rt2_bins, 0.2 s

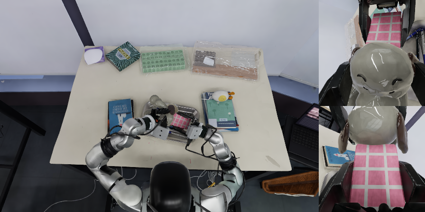R 314 -26 257, 46 89 -2, 73 -37 58, 50. L 309 15 286, 45 -70 -55, -59 23 -78, 63. Camera -29 23 1052, 45 3 -89, 2 -100 -2

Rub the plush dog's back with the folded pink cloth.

0 141 133 120 129 128 128 233 128 127 128 127 128 128 183
